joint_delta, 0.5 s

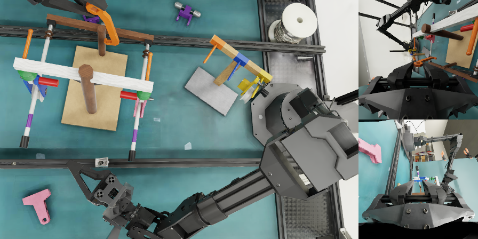R joints 35 36 9 -102 76 52, -131 54 131, 58 81 -3, 8 -2 100, 27. L joints 35 0 12 117 -60 -13, 121 22 280, -41 -77 -49, 5 52 -85, 26. Camera -171 -3 758, 22 -22 -95, -3 -97 22

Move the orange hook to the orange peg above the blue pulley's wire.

R433576369473461411499 L570425643472479606489
